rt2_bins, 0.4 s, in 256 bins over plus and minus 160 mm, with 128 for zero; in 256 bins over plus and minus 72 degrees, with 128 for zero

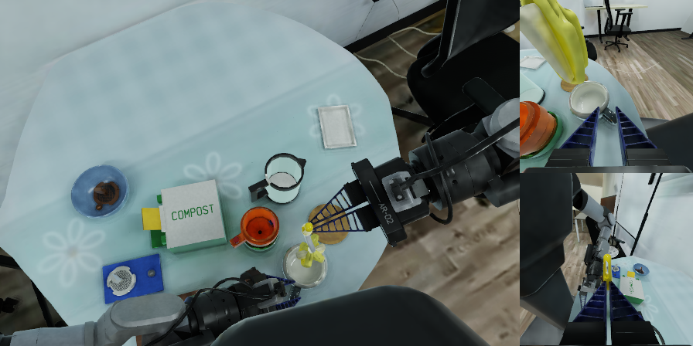R 257 -98 350, -13 95 -27, 97 17 15, 7. L 194 -76 74, 8 -88 -47, -100 -9 0, 32. Camera 148 7 867, 37 -9 -92, -23 -97 0

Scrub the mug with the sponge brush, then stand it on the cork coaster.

0 128 128 128 128 128 128 255 131 98 112 128 128 127 187
